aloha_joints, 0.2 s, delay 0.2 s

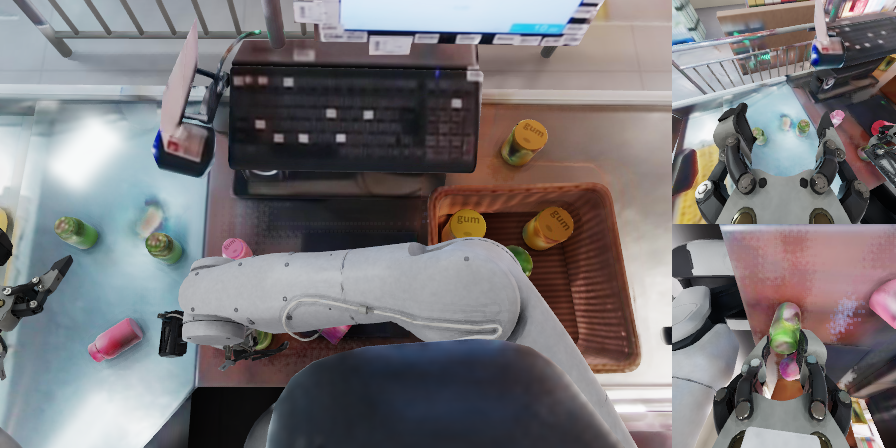R joints -163 116 150 -70 26 -1 64, 244 180 81, -11 0 -99, 99 -2 -11, 37. L joints 98 -71 -146 -117 17 -50 -65, 360 445 279, 89 -37 -25, -39 -92 0, 87. Camera 184 34 964, 27 -1 -96, -4 -100 0
[1.711, -1.241, -2.550, -2.042, 0.299, -0.872, -1.132, 0.72, -2.849, 2.033, 2.615, -1.222, 0.449, -0.021, 1.118, 0.31]

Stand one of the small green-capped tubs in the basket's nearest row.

[1.878, -1.106, -2.450, -2.011, 0.384, -0.995, -0.839, 0.72, -2.747, 1.905, 2.668, -1.419, 0.469, 0.032, 1.116, 0.13]
